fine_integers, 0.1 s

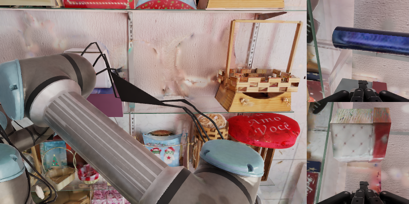R 558 467 79, 97 23 -9, 7 7 99, 0. L 563 718 73, 89 -41 -17, 21 4 98, 1. Camera -338 -59 421, 92 -5 -38, -5 -100 1
55795,46715,7866,10970,14705,12921,15,56260,71779,7274,14527,10675,7328,62

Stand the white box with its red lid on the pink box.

56003,46989,7390,10928,14669,12833,43,56677,71860,7164,14324,10716,7338,3
